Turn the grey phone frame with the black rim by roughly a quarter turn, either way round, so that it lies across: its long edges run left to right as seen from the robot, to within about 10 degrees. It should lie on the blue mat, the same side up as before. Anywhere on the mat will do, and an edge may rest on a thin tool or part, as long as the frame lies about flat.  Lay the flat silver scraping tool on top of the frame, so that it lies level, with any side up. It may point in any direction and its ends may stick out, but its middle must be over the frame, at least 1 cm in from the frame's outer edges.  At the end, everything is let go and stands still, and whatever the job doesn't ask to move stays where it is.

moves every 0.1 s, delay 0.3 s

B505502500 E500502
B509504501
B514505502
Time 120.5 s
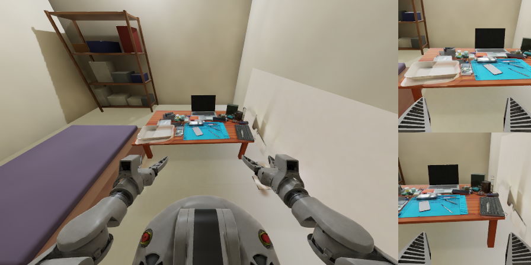C536 R572604339505535594600505493119e552585181 L447607345504536593600495498118e438583180 E500536

B517507502
B519508502
B520509502
B520509502
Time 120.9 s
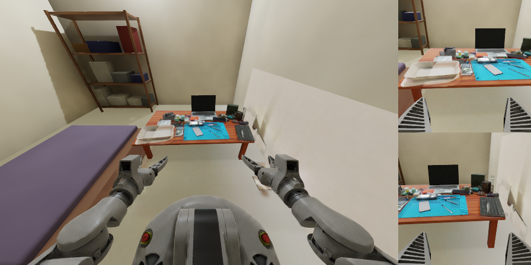C536 R568606343504535594600505494119e550587185 L442609347502536593600495499118e436585182 E500536

B520509502
B520509502
B520509502
B520509502
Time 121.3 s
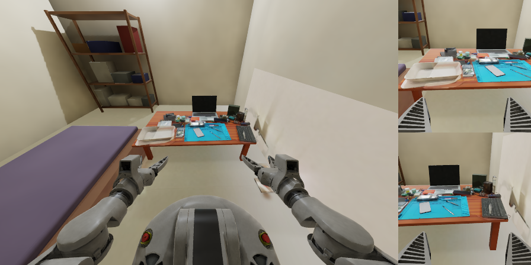C536 R569602344504535594600505494119e551583185 L444605348503536593600495499118e437582183 E500536

B520509502
B520509502
B520509502
B520509502
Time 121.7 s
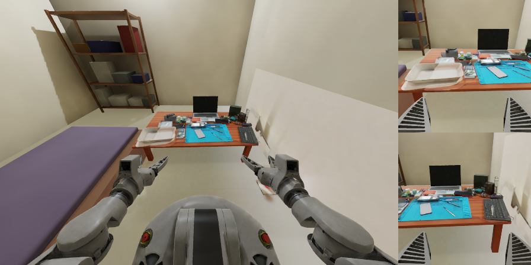C537 R569606339504535594600505493119e551587180 L444609343503536593600495499118e437585178 E500536

B521509502
B521509502
B521509502
B520509502
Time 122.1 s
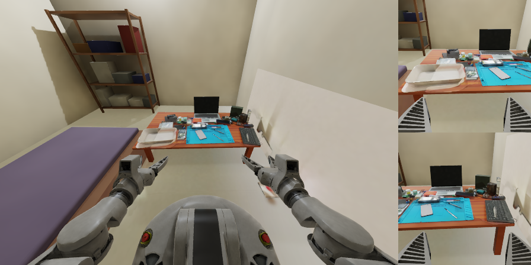C536 R570603343504535594600505494119e552584185 L444606347502536593600495500118e439583182 E500536

B520509502
B520509502
B520509502
B520509502
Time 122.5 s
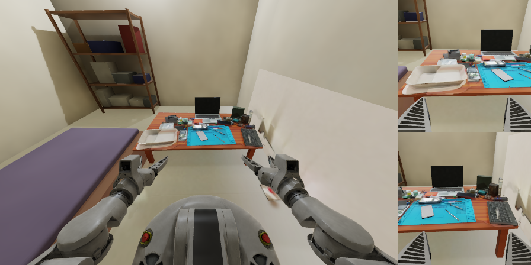C536 R571605341505535594600505493119e551586182 L445608346503536593600495499118e438585181 E500536

B520509502
B520509502
B520509503
B520509502
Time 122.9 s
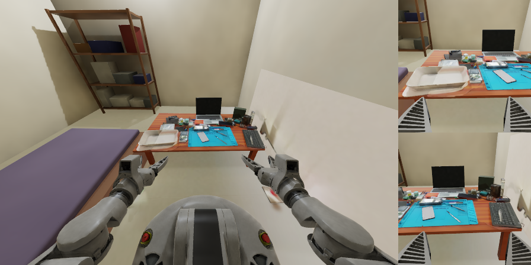C536 R570605342505535594600505493119e550586184 L444608347503536593600495498118e437584182 E500536

B520509502
B520509502
B520509502
B520510502
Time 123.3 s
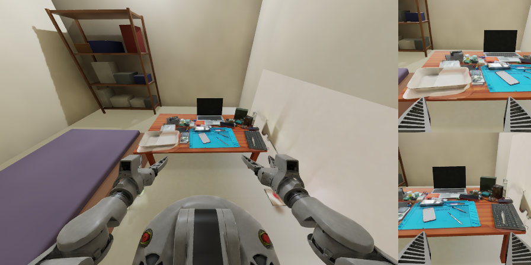C537 R571605342504535594600505494119e553586184 L446608346502536593600495500118e440585181 E500536

B520510502
B520509502
B520509503
B520509503
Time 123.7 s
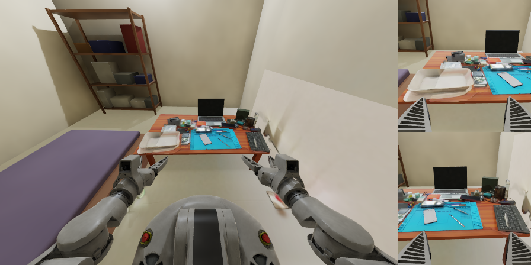C536 R575606342504535594600505494119e556587183 L449609346503536593600495499118e443585181 E500536

B520509502
B520509502
B521509502
B521509502
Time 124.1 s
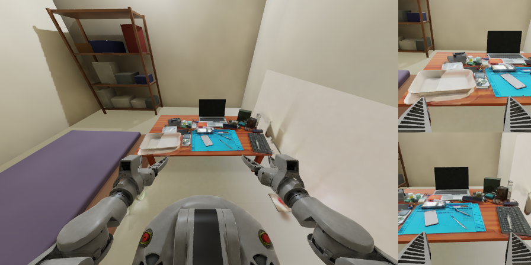C536 R570602342504535594600505493119e551583183 L445605346503536593600495499118e438582182 E500536

B521509502
B520509502
B520509502
B520509502
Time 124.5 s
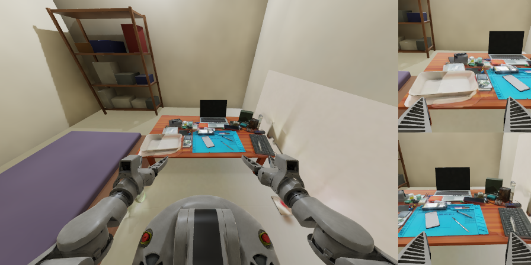C537 R572603342504535594600505494119e554584184 L447606347503536593600495499118e440583182 E500536

B520509502
B520509502
B520509503
B520509502
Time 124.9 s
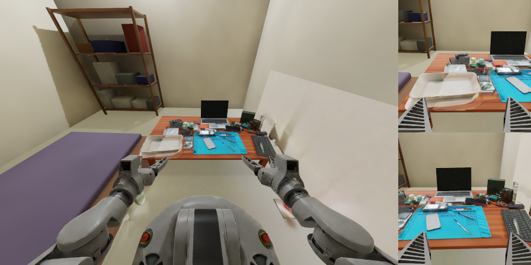C536 R570605341504535594600505494119e552586183 L444608345502536593600495499118e438584180 E500536

B520509502
B520509502
B520509502
B520509502
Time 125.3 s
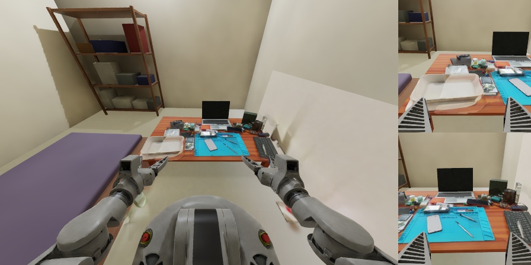C536 R568603339505535594600505492119e548584181 L443606345504536593600495498118e434582181 E500536

B520509502
B520509503
B520509503
B520509502
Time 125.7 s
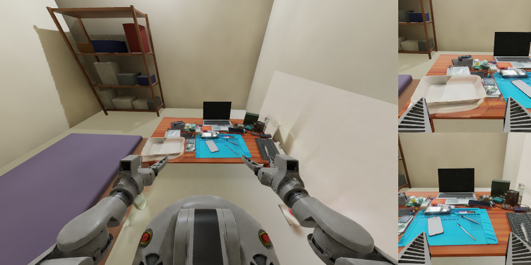C536 R570603342504535594600505493119e552584183 L445606346503536593600495499118e438582181 E500536

B520509502
B520509502
B520509502
B521509502
